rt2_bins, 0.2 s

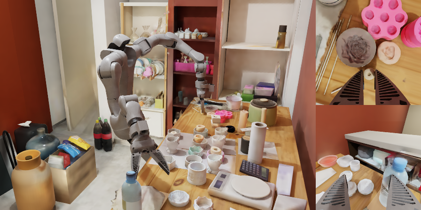R 178 -737 203, 52 -73 -44, -81 -58 0, 119. L 187 448 32, 8 2 -100, 26 -96 0, 31. Base. Camera 477 -1609 821, -28 90 -34, 95 30 0

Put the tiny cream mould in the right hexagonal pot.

0 128 128 128 128 128 128 3 129 129 137 129 128 128 221 128 128 128
